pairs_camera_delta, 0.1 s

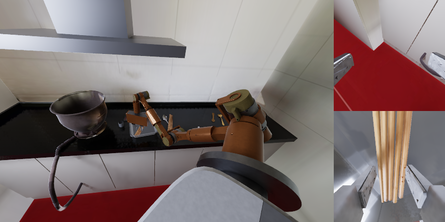R -218 141 891, -7 80 59, 97 19 -15, 33. L -801 554 451, -59 18 79, 68 -42 60, 84. Base. Head -47 38. Camera 681, 7 -80 -59

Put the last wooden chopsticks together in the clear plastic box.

R: position x=+1 y=-2 z=-5 rotation rx=-0.4 ry=+0.1 rz=-0.1 grip=-1 | L: position x=+0 y=+0 z=+0 | base forward=+0 left=+0 turn_left=+0.0 | head pan=+0.1 tilt=+0.0
